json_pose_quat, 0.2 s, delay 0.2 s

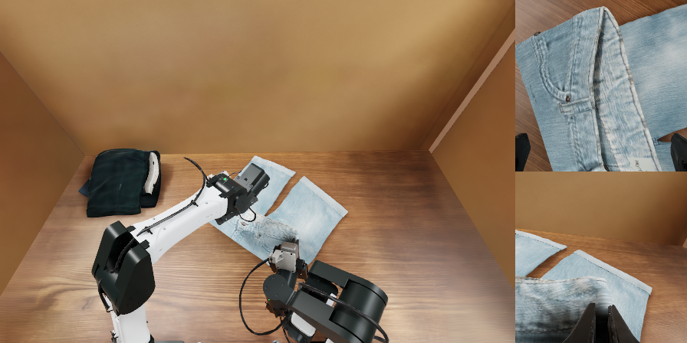R 266 -158 139, 94 -33 -5, -31 -92 23, 9. L 384 37 169, 51 22 -83, 55 -83 12, 89. Camera -41 -67 838, 64 2 -77, 1 -100 -3
{"right": {"position": [0.266, -0.158, 0.139], "rotation": [0.193, 0.722, -0.039, 0.663], "gripper": 0.009}, "left": {"position": [0.384, 0.037, 0.169], "rotation": [0.030, -0.910, -0.292, -0.292], "gripper": 0.089}}

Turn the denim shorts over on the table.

{"right": {"gripper": 0.000}, "left": {"position": [0.381, -0.002, 0.174], "rotation": [0.043, -0.844, -0.497, -0.198], "gripper": 0.090}}
